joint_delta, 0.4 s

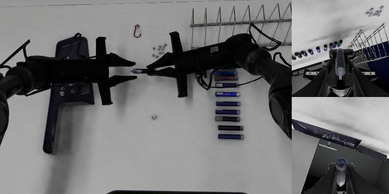R joints 18 143 -97 82 63 36, 431 38 78, 0 92 -39, -94 -13 -31, 12. L joints -4 120 -65 -86 53 -27, 415 94 103, 27 -82 -51, 95 12 30, 29. Camera 0 -18 863, 41 8 -91, 3 -100 -8

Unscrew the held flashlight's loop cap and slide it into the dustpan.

R500500500500501500488 L499497500500496455477
